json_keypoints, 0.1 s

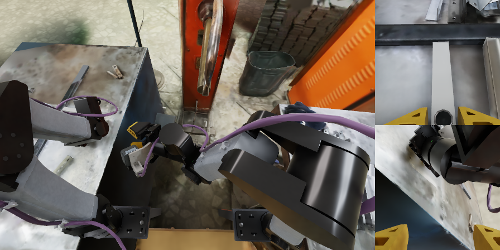R 230 185 90, 32 92 -21, 54 1 84, 48. L 270 449 14, 9 87 -48, 100 -10 0, 18. Camera 48 7 539, 45 2 -89, 2 -100 -1
{"right": {"points": [192.4, 74.0, 115.3, 212.2, 184.7, 61.4, 248.4, 185.3, 118.5]}, "left": {"points": [259.7, 344.3, 71.6, 289.1, 447.2, 14.1, 251.2, 451.0, 14.1]}}

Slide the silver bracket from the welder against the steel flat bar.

{"right": {"points": [192.4, 74.0, 115.3, 212.1, 184.7, 61.4, 248.5, 185.3, 118.8]}, "left": {"points": [260.9, 344.0, 71.3, 288.1, 446.1, 12.2, 256.6, 449.6, 12.3]}}
